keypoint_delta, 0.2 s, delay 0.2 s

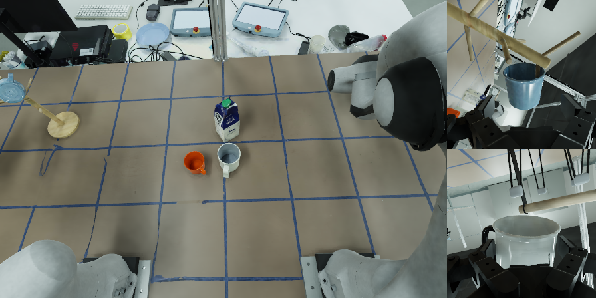R 660 565 503, 100 4 4, -3 -18 98, 82. L -773 500 396, 80 4 60, -26 -87 41, 85. Camera 780, -4 91 41, 100 4 0

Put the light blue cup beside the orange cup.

R424491465503519572489477498 L529504531508497495505505489
